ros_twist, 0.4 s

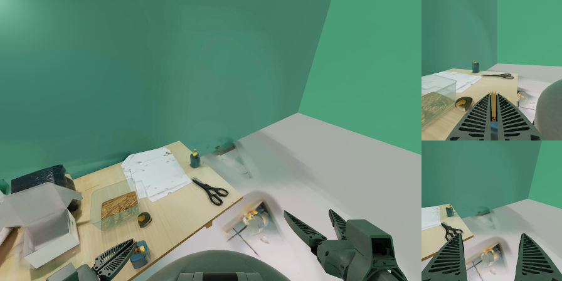R 332 -258 262, 93 0 -38, 1 -100 2, 119. L 328 293 97, 81 -55 -19, -56 -83 1, 11. Base. Camera 38 23 707, 84 0 -55, 0 -100 0

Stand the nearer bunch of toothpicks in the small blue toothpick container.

right_twist: {linear: {x: 0.000, y: 0.000, z: 0.000}, angular: {x: 0.00, y: 0.00, z: 0.00}}
right_gripper: {position: 0.119}
left_twist: {linear: {x: -0.004, y: 0.003, z: -0.029}, angular: {x: 0.00, y: 0.00, z: 0.00}}
left_gripper: {position: 0.007}
cmd_vel: {linear: {x: 0.000, y: 0.000}, angular: {z: 0.000}}
